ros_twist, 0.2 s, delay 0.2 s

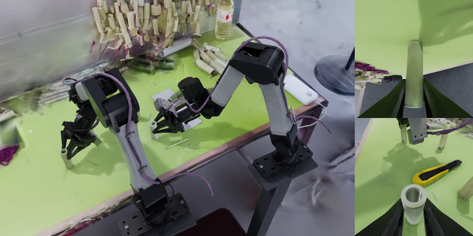R 285 102 58, 17 90 -41, 98 -18 0, 24. L 304 400 68, -24 67 -70, -94 -34 -1, 23. Camera -454 382 1014, 59 -29 -75, -44 -90 0

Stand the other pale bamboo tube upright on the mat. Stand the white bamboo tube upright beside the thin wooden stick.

right_twist: {linear: {x: 0.001, y: 0.003, z: 0.000}, angular: {x: 0.01, y: -0.01, z: 0.00}}
right_gripper: {position: 0.054}
left_twist: {linear: {x: 0.001, y: 0.000, z: 0.004}, angular: {x: 0.01, y: 0.00, z: -0.01}}
left_gripper: {position: 0.053}
